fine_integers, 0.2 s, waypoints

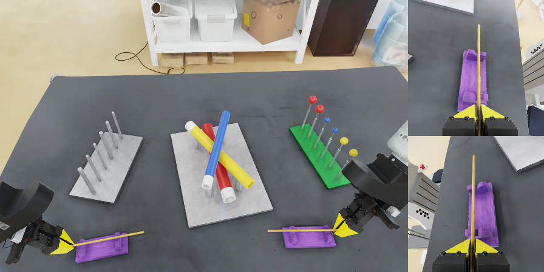R 411 -251 38, -32 51 -80, 93 0 -38, 3. L 391 292 41, -11 -53 -84, -96 -17 24, 4. Camera 183 23 592, 66 -1 -75, -2 -100 -1
41109,-25130,3751,-18610,-16646,-1380,341,39100,29243,4073,20510,-16041,3374,378

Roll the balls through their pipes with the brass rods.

40952,-25163,3116,-18602,-16645,-1328,0,39033,29162,3434,20489,-16066,3346,0
